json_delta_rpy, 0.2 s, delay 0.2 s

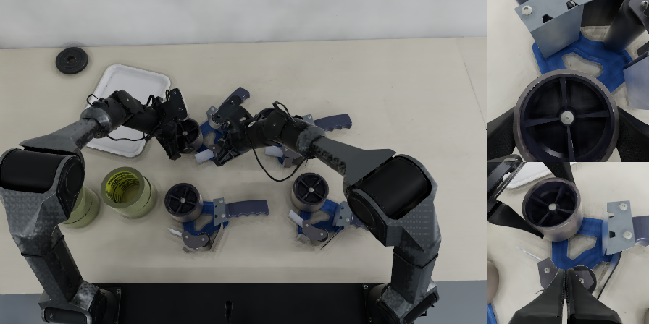R 364 37 82, 26 56 -79, 78 -60 -17, 3. L 407 141 44, 18 -46 -87, -95 -31 -3, 81. Camera -4 -14 850, 38 1 -93, -2 -100 -1

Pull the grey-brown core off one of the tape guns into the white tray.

{"right": {"grip": 0.02}, "left": {"grip": 0.71}}
